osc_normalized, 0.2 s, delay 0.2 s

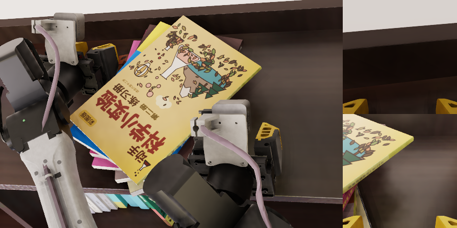R 393 169 442, 95 -1 -31, -1 -100 1, 49. L 566 447 416, 91 -13 -39, -14 -99 2, 46. Camera 3 -4 1115, 50 33 -80, 17 -94 -29

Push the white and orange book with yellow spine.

[-0.034, 0.004, -0.024, -0.013, 0.010, -0.010, -0.06, -0.048, 0.107, 0.040, -0.006, -0.050, 0.016, 0.01]
